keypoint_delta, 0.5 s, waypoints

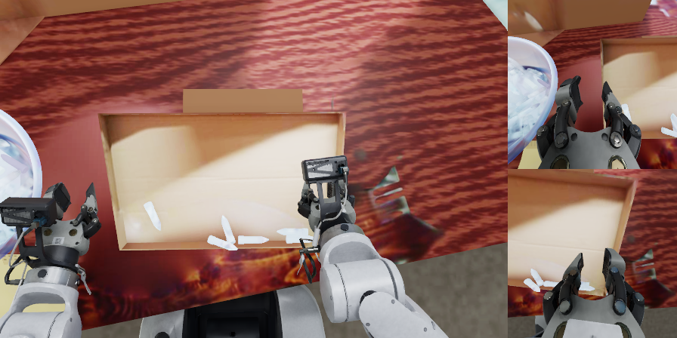R 157 718 59, -7 74 67, 99 -2 14, 36. L -276 689 42, 0 44 90, 100 0 0, 36. Camera 850, 5 99 12, 100 -5 0

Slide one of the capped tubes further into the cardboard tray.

R372512465490530445478533459 L484479500503499501494498501
